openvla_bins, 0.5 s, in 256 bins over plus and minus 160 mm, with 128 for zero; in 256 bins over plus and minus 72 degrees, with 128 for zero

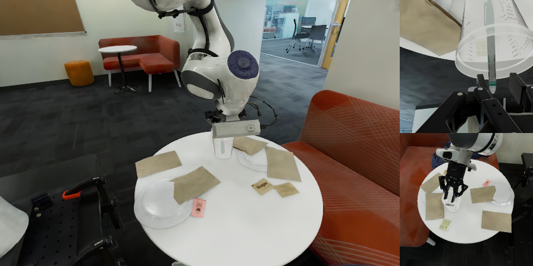R 85 -36 735, -2 32 95, -100 7 -4, 36. Camera 489, -4 -85 -52

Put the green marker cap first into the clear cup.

129 95 81 128 128 128 255
